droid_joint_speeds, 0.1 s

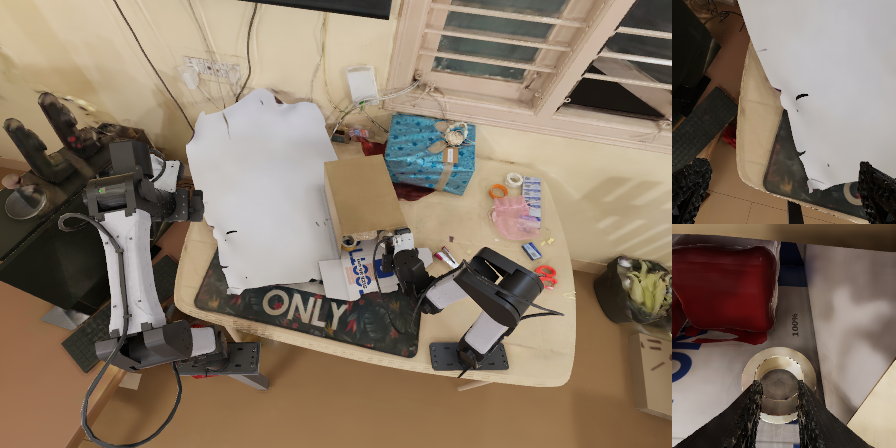R joints 43 99 19 53 28 15, 319 -145 45, 90 18 -40, 19 -98 0, 25. L joints 13 78 99 -85 6 10, 274 379 299, 45 0 -89, 2 -100 1, 94. Camera -152 44 977, 50 -2 -87, -1 -100 2

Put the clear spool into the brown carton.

[0.00, -0.14, -0.09, -0.07, -0.01, 0.00, 0.74, 0.00, 0.00, 0.00, 0.00, 0.00, 0.00, 0.00]
